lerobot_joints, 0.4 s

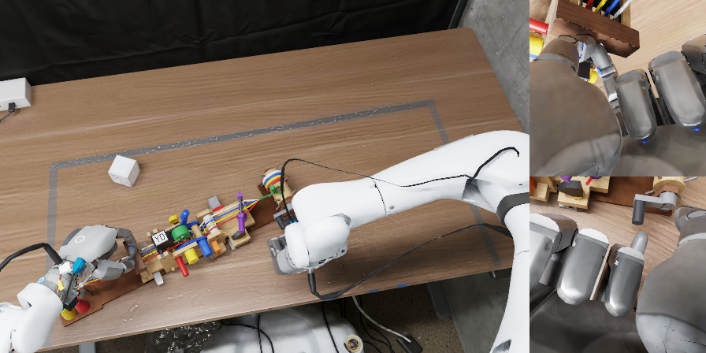R joints 35 -32 -101 -128 -90 79 20, 430 -59 144, 90 6 -44, 42 -40 81, 32, tips -63 -142 233, -60 -183 233, -30 -145 134, -9 -147 131, 10 -153 122. L joints 88 63 -16 -109 16 -19 -18, 435 283 123, 0 -38 -93, 100 1 0, 0, tips -53 164 216, -54 171 219, -30 153 127, -9 155 123, 10 160 115. Camera 47 80 1131, 46 -9 -88, -19 -98 0
{"right_j1.pos": 34.6, "right_j2.pos": -31.7, "right_j3.pos": -100.9, "right_j4.pos": -128.3, "right_j5.pos": -89.9, "right_j6.pos": 79.3, "right_j7.pos": 19.7, "right_grip.pos": 34, "right_thumb_x.pos": -63.4, "right_thumb_y.pos": -141.7, "right_thumb_z.pos": 232.7, "right_index_x.pos": -59.5, "right_index_y.pos": -182.9, "right_index_z.pos": 233.1, "right_middle_x.pos": -30.0, "right_middle_y.pos": -144.6, "right_middle_z.pos": 134.1, "right_ring_x.pos": -8.9, "right_ring_y.pos": -146.8, "right_ring_z.pos": 130.5, "right_little_x.pos": 10.0, "right_little_y.pos": -153.5, "right_little_z.pos": 122.4, "left_j1.pos": 87.9, "left_j2.pos": 62.9, "left_j3.pos": -15.9, "left_j4.pos": -108.8, "left_j5.pos": 15.6, "left_j6.pos": -18.9, "left_j7.pos": -18.1, "left_grip.pos": 0, "left_thumb_x.pos": -52.5, "left_thumb_y.pos": 164.0, "left_thumb_z.pos": 216.4, "left_index_x.pos": -54.0, "left_index_y.pos": 170.6, "left_index_z.pos": 218.9, "left_middle_x.pos": -29.8, "left_middle_y.pos": 152.9, "left_middle_z.pos": 127.1, "left_ring_x.pos": -9.1, "left_ring_y.pos": 154.9, "left_ring_z.pos": 123.3, "left_little_x.pos": 10.4, "left_little_y.pos": 160.5, "left_little_z.pos": 115.1}

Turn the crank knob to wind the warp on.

{"right_j1.pos": 36.1, "right_j2.pos": -18.9, "right_j3.pos": -115.8, "right_j4.pos": -125.6, "right_j5.pos": -81.0, "right_j6.pos": 78.3, "right_j7.pos": 44.7, "right_grip.pos": 37, "right_thumb_x.pos": -63.3, "right_thumb_y.pos": -141.9, "right_thumb_z.pos": 232.7, "right_index_x.pos": -59.4, "right_index_y.pos": -182.5, "right_index_z.pos": 233.0, "right_middle_x.pos": -29.9, "right_middle_y.pos": -144.5, "right_middle_z.pos": 134.2, "right_ring_x.pos": -9.0, "right_ring_y.pos": -146.8, "right_ring_z.pos": 130.5, "right_little_x.pos": 10.0, "right_little_y.pos": -153.5, "right_little_z.pos": 122.4, "left_j1.pos": 87.9, "left_j2.pos": 62.9, "left_j3.pos": -15.9, "left_j4.pos": -108.8, "left_j5.pos": 15.6, "left_j6.pos": -18.9, "left_j7.pos": -18.1, "left_grip.pos": 0, "left_thumb_x.pos": -52.6, "left_thumb_y.pos": 163.8, "left_thumb_z.pos": 216.5, "left_index_x.pos": -53.9, "left_index_y.pos": 170.5, "left_index_z.pos": 218.8, "left_middle_x.pos": -29.8, "left_middle_y.pos": 152.9, "left_middle_z.pos": 127.1, "left_ring_x.pos": -9.0, "left_ring_y.pos": 154.7, "left_ring_z.pos": 123.5, "left_little_x.pos": 10.3, "left_little_y.pos": 160.5, "left_little_z.pos": 115.1}
